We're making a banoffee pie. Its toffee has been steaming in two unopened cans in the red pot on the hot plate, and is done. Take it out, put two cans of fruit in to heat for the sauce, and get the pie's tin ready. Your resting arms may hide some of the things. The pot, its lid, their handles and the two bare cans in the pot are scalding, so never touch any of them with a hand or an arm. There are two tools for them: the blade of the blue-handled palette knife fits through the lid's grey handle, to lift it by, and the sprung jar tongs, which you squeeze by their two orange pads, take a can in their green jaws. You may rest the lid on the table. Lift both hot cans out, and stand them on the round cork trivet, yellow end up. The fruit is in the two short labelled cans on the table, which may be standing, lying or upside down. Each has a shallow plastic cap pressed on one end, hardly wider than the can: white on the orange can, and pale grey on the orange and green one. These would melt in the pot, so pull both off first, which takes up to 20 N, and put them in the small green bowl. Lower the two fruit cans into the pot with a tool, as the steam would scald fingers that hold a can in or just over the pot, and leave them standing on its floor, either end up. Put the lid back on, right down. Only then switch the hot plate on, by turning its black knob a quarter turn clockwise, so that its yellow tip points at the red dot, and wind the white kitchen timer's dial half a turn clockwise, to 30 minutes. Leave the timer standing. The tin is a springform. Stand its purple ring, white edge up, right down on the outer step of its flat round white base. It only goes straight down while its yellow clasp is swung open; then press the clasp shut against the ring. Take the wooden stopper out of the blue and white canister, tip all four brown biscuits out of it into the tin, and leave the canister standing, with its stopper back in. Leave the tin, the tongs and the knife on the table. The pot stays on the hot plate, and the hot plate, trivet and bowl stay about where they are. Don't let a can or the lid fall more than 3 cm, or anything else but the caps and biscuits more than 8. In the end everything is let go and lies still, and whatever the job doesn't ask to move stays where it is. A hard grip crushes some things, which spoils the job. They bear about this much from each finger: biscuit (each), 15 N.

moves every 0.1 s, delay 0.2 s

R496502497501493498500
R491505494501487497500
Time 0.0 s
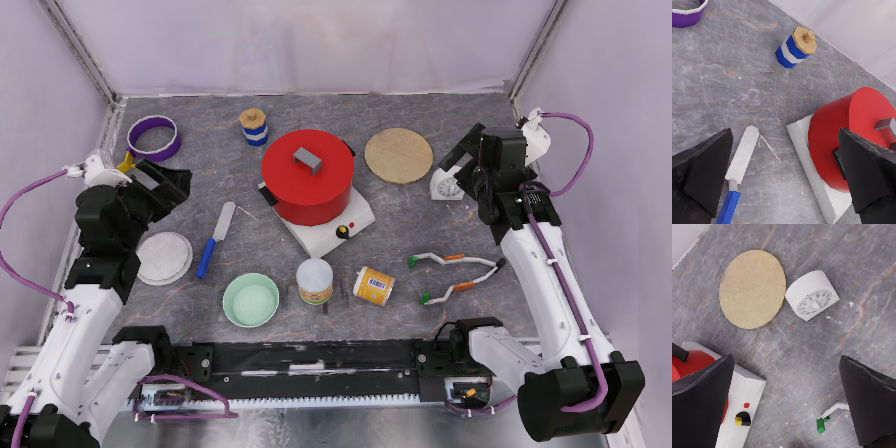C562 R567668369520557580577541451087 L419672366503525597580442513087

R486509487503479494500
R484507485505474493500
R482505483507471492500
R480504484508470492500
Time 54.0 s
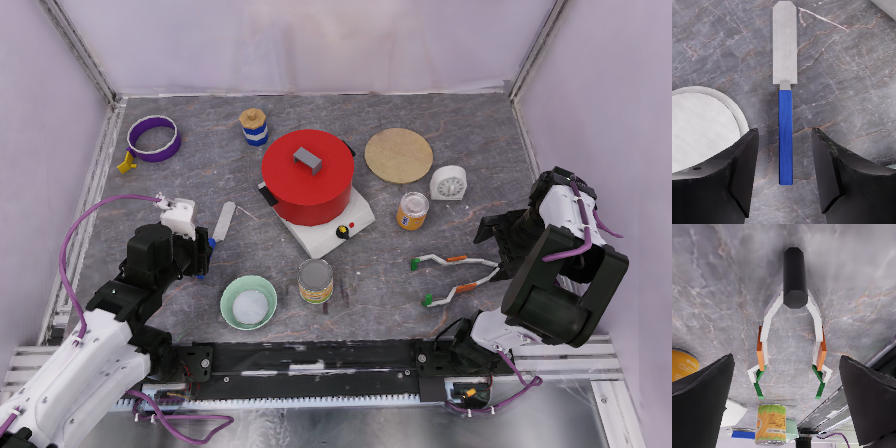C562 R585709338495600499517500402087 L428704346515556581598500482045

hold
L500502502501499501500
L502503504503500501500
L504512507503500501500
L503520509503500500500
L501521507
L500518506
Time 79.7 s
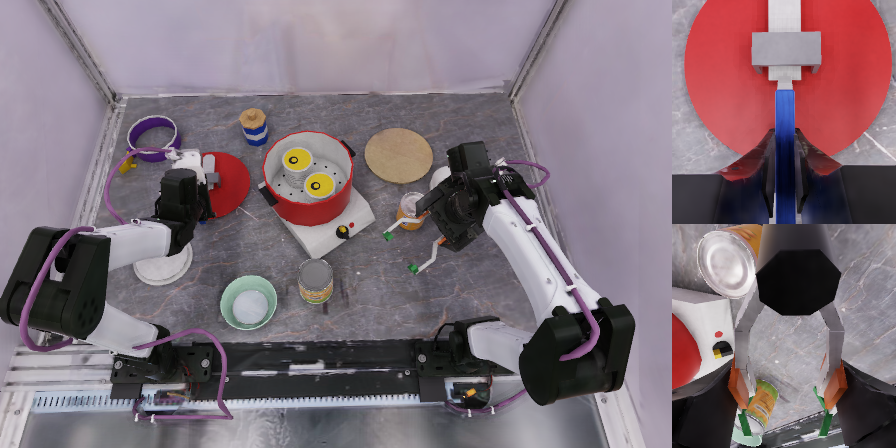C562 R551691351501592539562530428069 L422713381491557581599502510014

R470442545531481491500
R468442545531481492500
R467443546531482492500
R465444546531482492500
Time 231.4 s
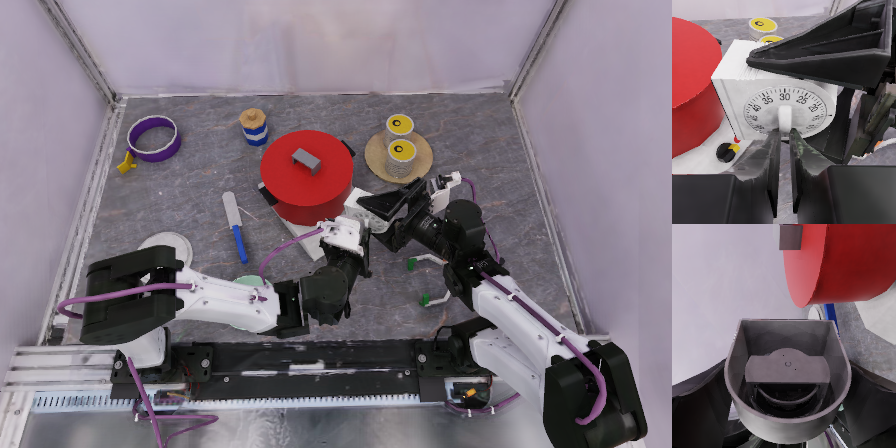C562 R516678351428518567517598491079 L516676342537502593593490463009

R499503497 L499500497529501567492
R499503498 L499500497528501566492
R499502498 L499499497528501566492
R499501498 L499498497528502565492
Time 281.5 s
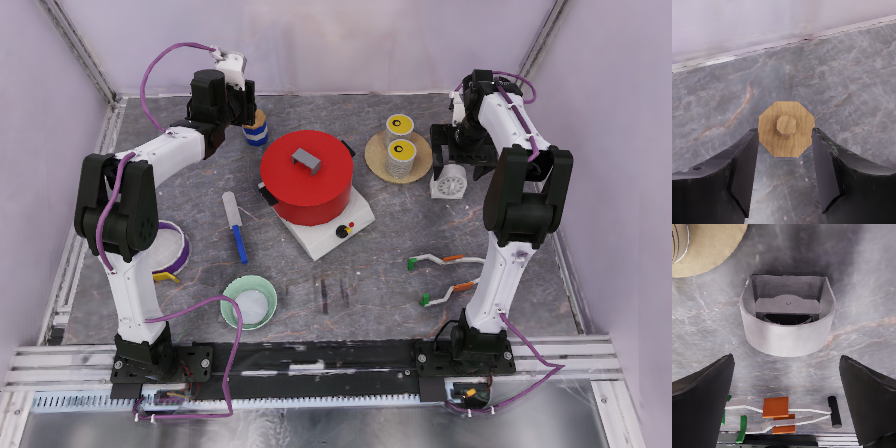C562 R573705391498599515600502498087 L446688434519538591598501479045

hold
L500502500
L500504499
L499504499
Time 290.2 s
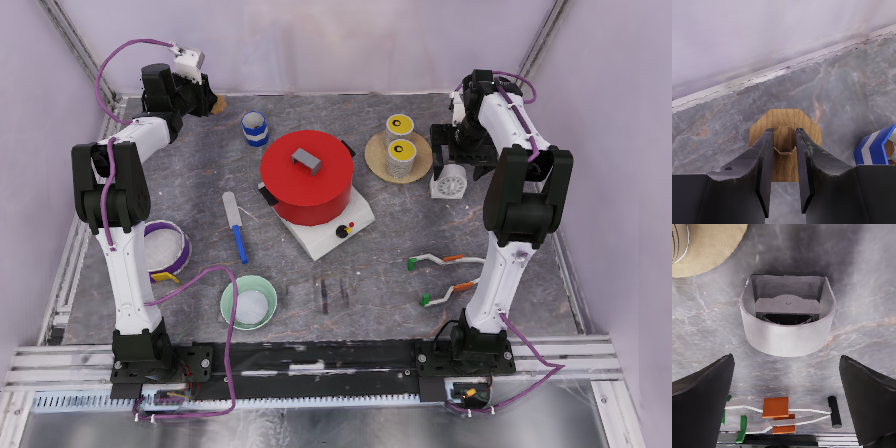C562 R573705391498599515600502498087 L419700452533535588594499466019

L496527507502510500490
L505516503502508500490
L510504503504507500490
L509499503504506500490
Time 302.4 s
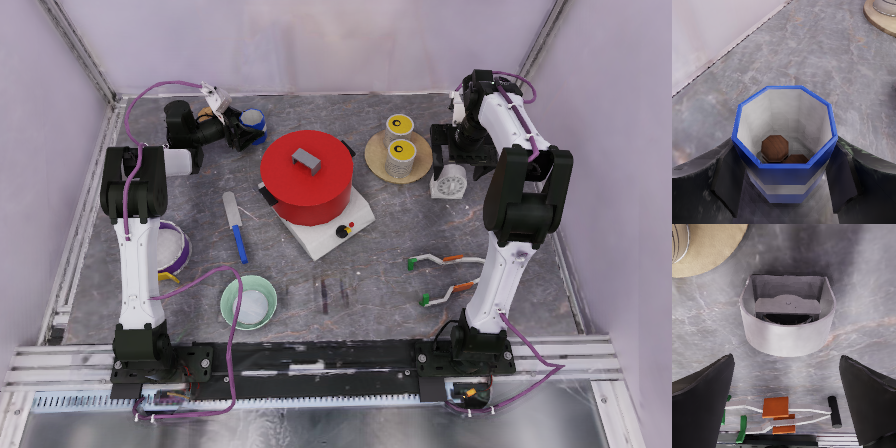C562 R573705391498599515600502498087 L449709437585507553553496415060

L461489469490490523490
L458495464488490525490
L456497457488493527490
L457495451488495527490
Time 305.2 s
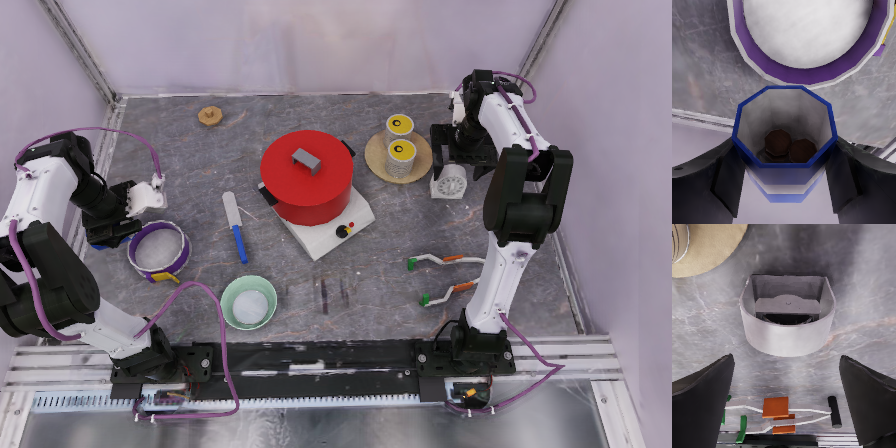C562 R573705391498599515600502498087 L386699350511599507529503404060

L501500494
L500500498
hold
hold
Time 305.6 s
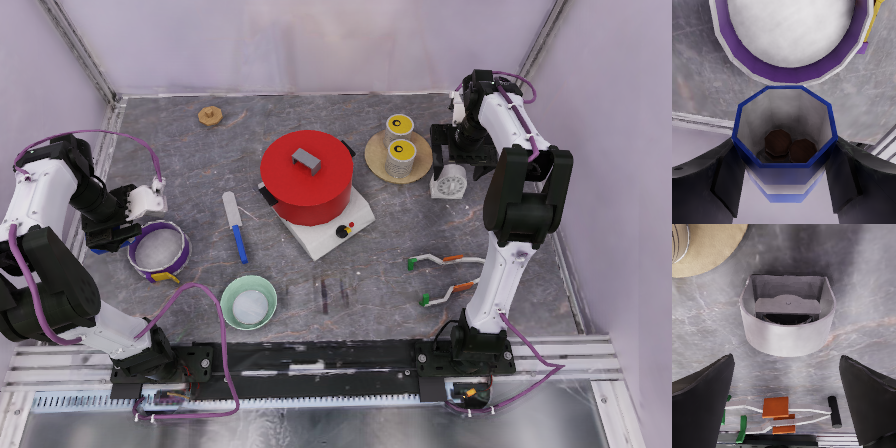C562 R573705391498599515600502498087 L387698347512599505529501404060

hold
L498501500499500505490
L496502499498500510490
L496503499496500516490
L497502501496500520490
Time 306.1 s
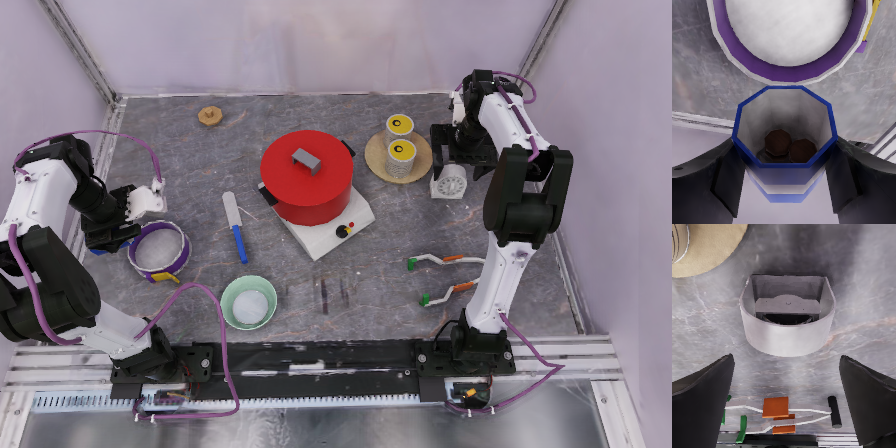C562 R573705391498599515600502498087 L386699347511599504529501404060

L499501503497498522490
L498500504498497524490
L497498504498496525490
L497495505498496525490
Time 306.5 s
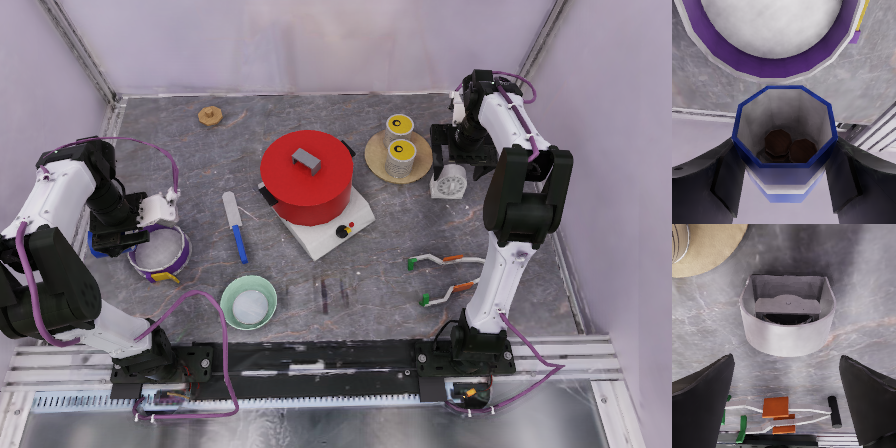C562 R573705391498599515600502498087 L387700345496600496525497403060

L497494505498495525490
L497496504497495525490
L498496504497495525490
L498495504497496526490
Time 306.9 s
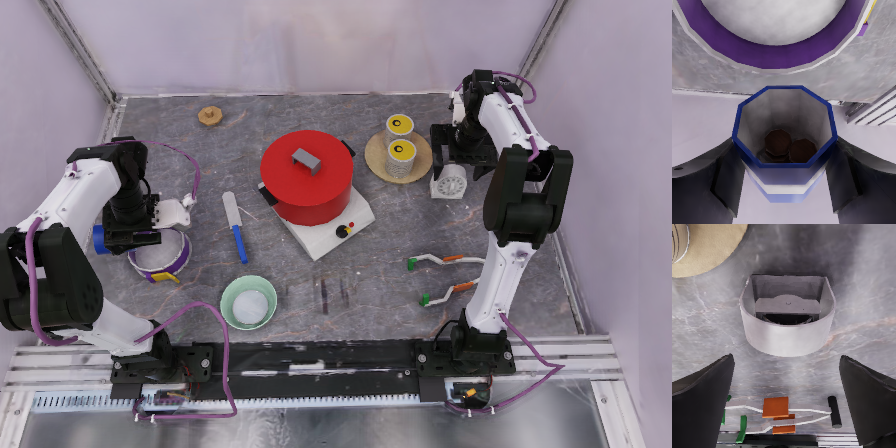C562 R573705391498599515600502498087 L389700346475597493524499403060

L499493503496496526490
L499491503496496527490
L499490504497497526490
L500488506499498525490
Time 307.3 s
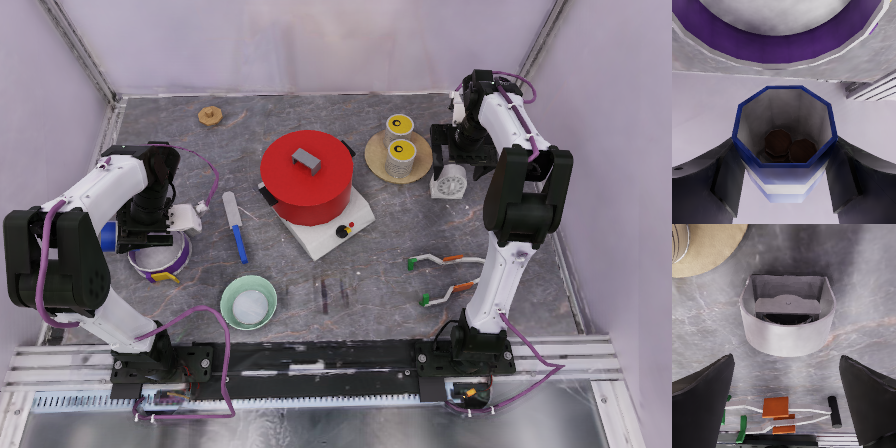C562 R573705391498599515600502498087 L390700346456589487525498403060

L500488507500498522490
L500488506500499519490
L499489506500499517490
L499489506500499517490
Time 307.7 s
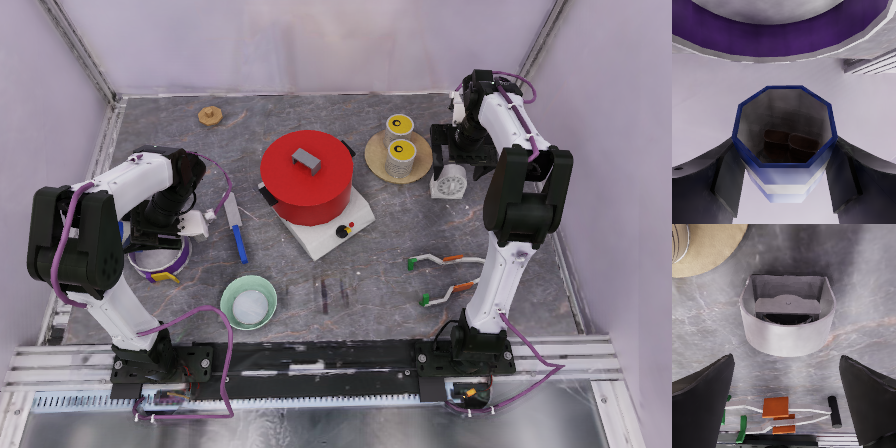C562 R573705391498599515600502498087 L391701347440577481527497404060

L500489506500500516490
L501490507499500516490
L502490506499501516490
L502489506499501517490
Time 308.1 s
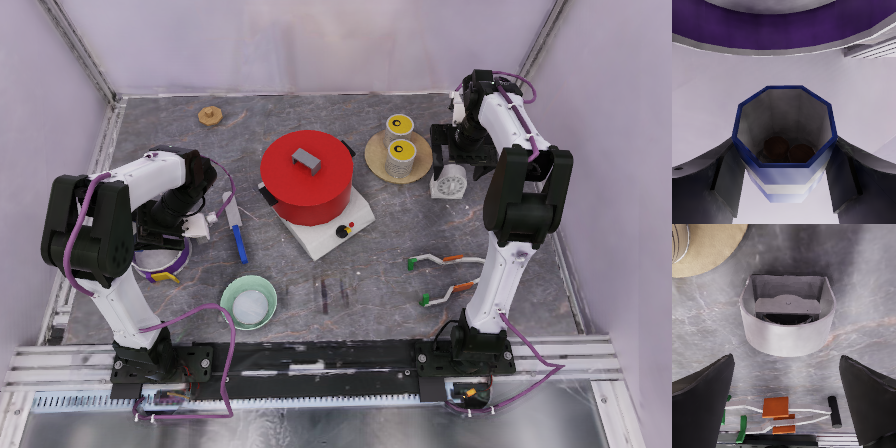C562 R573705391498599515600502498087 L391700347433571479528498404060

L502490506499501517490
L502489506499501516490
L502489507499502516490
L502489506499502516490
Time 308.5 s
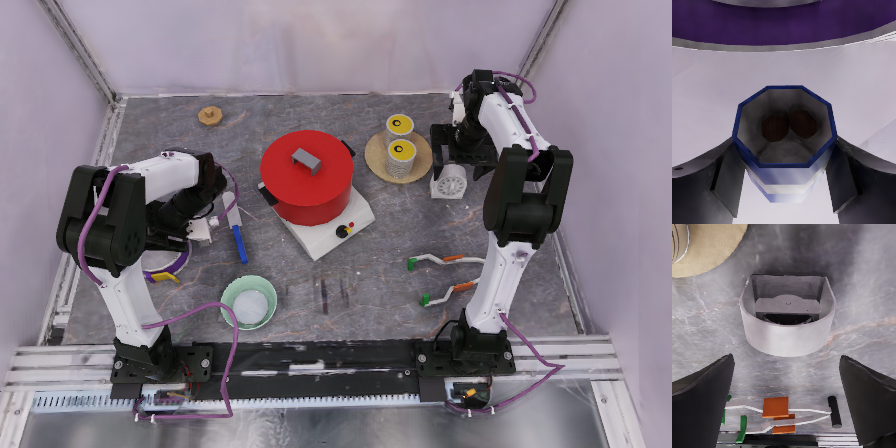C562 R573705391498599515600502498087 L392700347425562476529498404060

L502491507499503514490
L503492507498503513490
L502492507499503510490
L502491507500503508490
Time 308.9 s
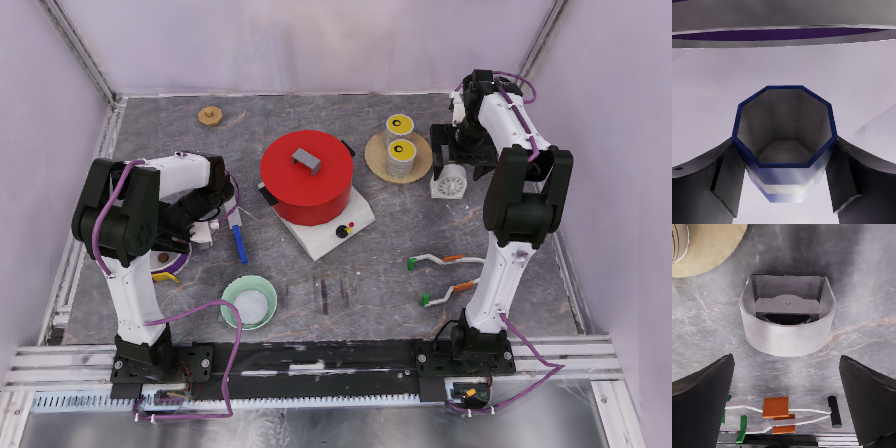C562 R573705391498599515600502498087 L392700347420554475529498404060

L501491506500503506490
L501491506500503505490
L501492506500503505490
L501492506500503505490
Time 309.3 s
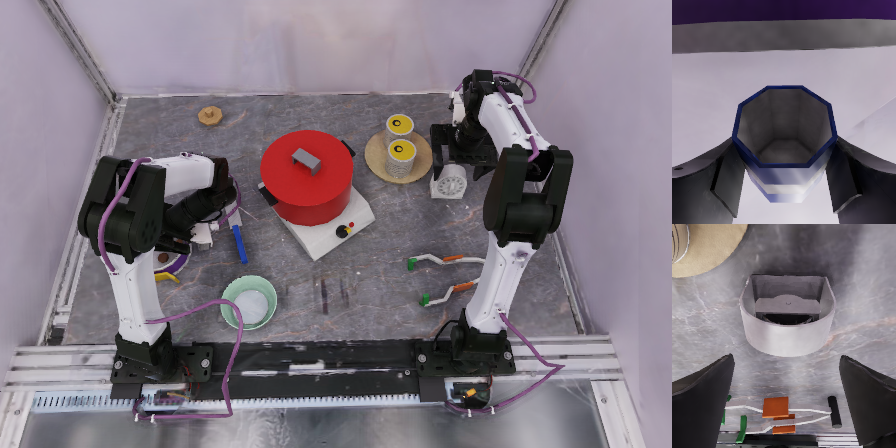C562 R573705391498599515600502498087 L393700347418551474529499404060

L501493506500503504490
L501496504499502503490
L500498502
hold
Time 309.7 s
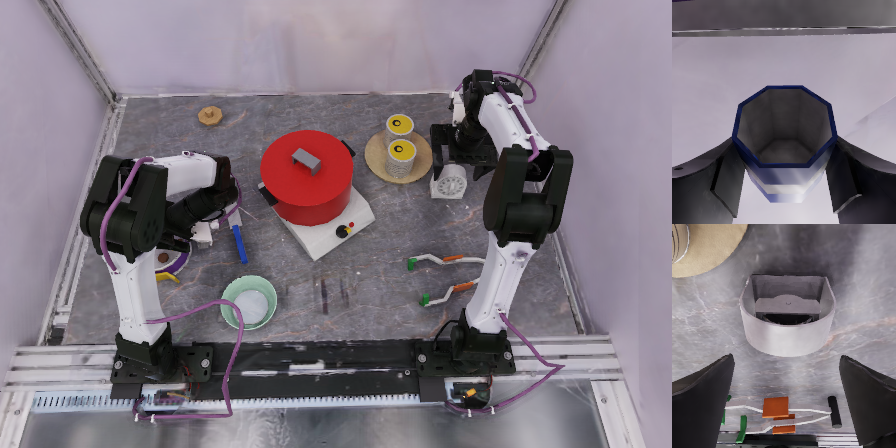C562 R573705391498599515600502498087 L393699348416549476527500404060

hold
hold
hold
L500502500501500493490
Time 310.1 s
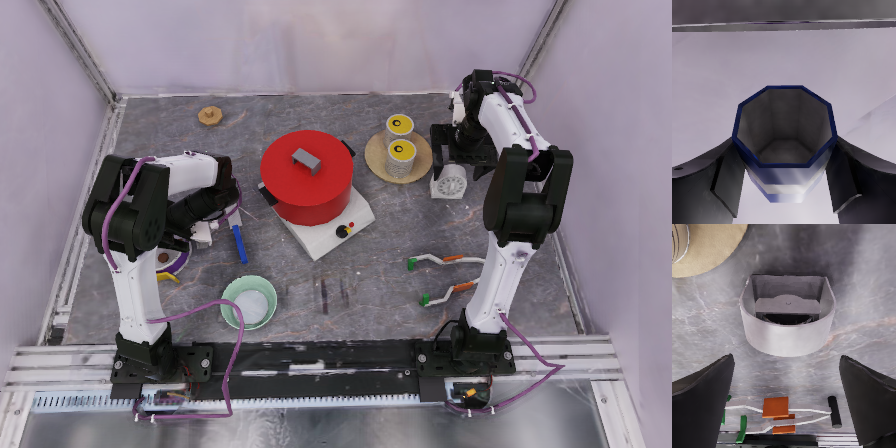C562 R573705391498599515600502498087 L393698349415547477526500404060

L499503500501500487490
L498502500503501479490
L496501498506500472490
L494501496507500469490
L495504495506500467490
L498508497505502467490
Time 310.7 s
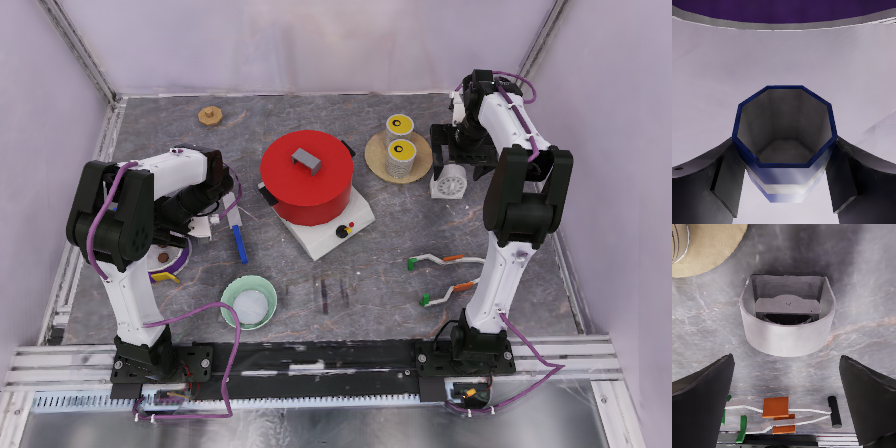C562 R573705391498599515600502498087 L392696349422560480525500403060

L500510499505503466490
L501511500507503466490
L502510501508503466490
L511511507510502466490
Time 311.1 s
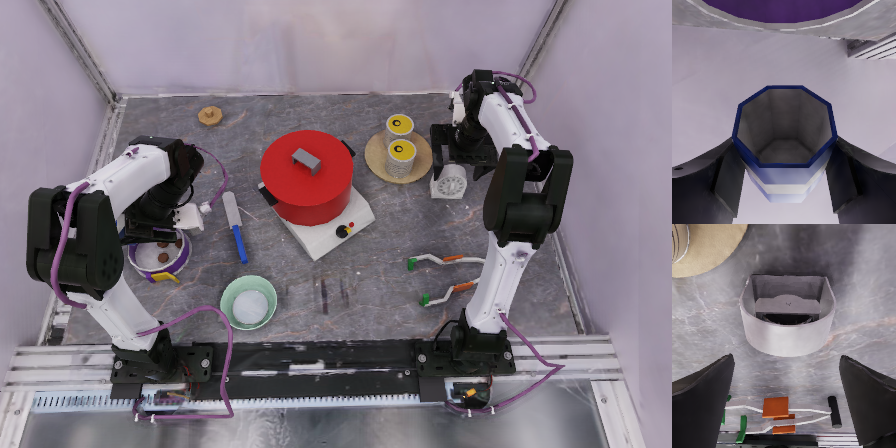C562 R573705391498599515600502498087 L389694347441579483528500404060

L520512514511502467490
L536514526513502467490
L548513538516501467490
L555509547519500466490
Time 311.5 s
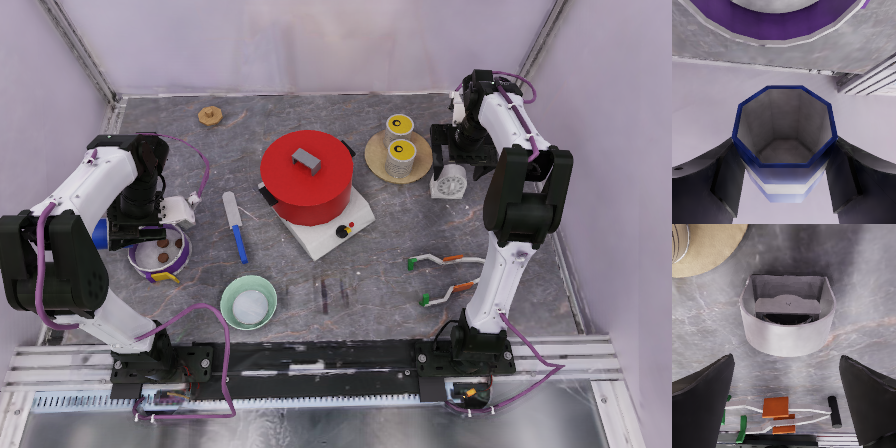C562 R573705391498599515600502498087 L389695346464592486530497405060

L559509551519499466490
L561511550518499466490
L562510550518498466490
L562507551519497466490
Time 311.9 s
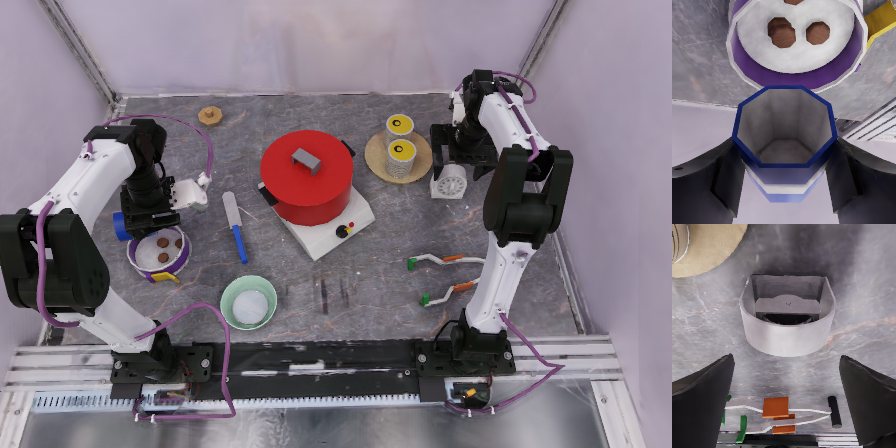C562 R573705391498599515600502498087 L400697354488599496530500405060

L562503553520497465490
L562500556521497464490
L562498557521497464490
L561495559521498464490
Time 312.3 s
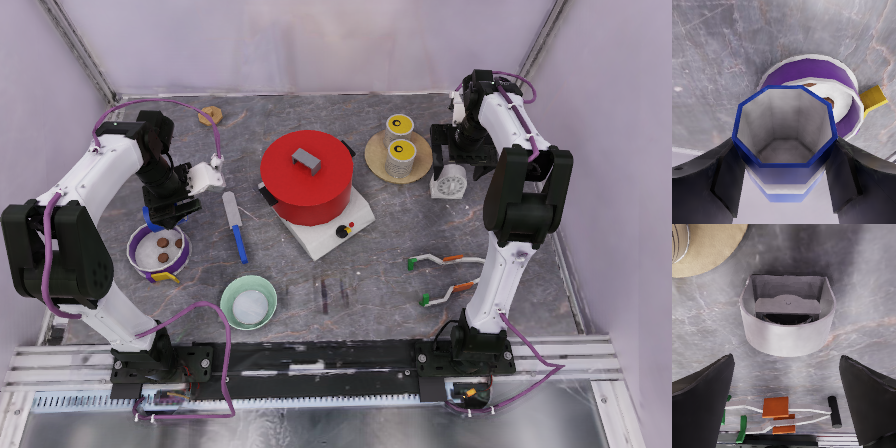C562 R573705391498599515600502498087 L413701363512599506534501406060

L561493560522499464490
L559491562522499463490
L558488562522499463490
L555487562522500462490
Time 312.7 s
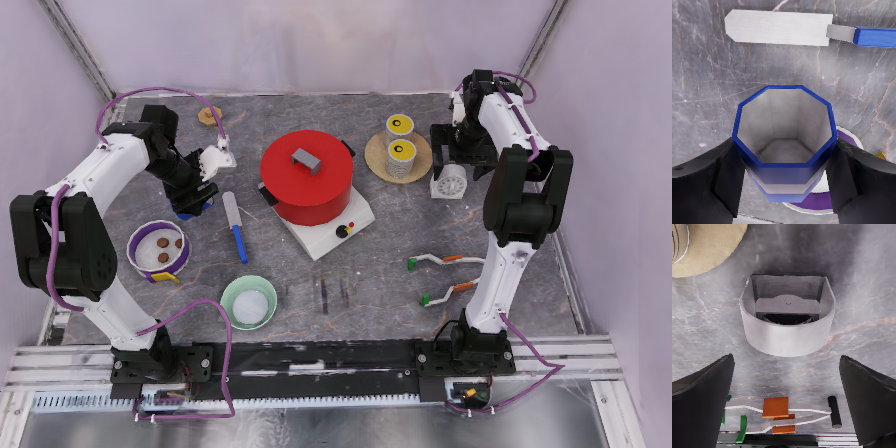C562 R573705391498599515600502498087 L425703374535592518539503408060

L553486561522500462490
L550484562522501462490
L546482562522501463490
L542480563522502463490
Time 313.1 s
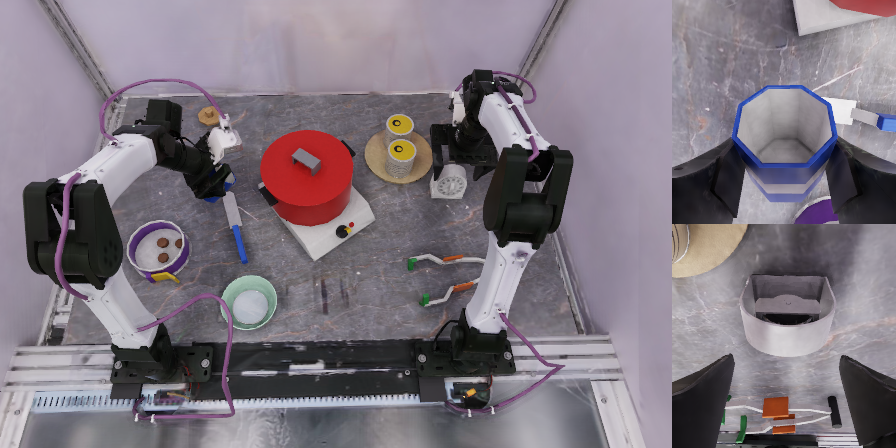C562 R573705391498599515600502498087 L437704390558575533545504411060

L537477564523502463490
L532474563523502464490
L528469563524503466490
L521464563524503468490
